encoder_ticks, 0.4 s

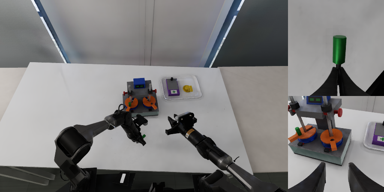R joints 34 60 -23 -4 -7 12, 271 -128 192, 76 47 -44, 47 -87 -11, 30. L joints -40 99 -56 -29 50 21, 193 42 63, -15 -30 -94, -68 -66 32, 5. Camera -107 9 960, 55 1 -84, 4 -100 1
2440,2735,1790,2002,1971,2185,30,1591,3179,1411,1718,2617,2291,5

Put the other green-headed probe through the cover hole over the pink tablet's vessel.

2389,2889,1819,1701,1660,2573,30,1678,3159,1456,1484,2604,2656,0
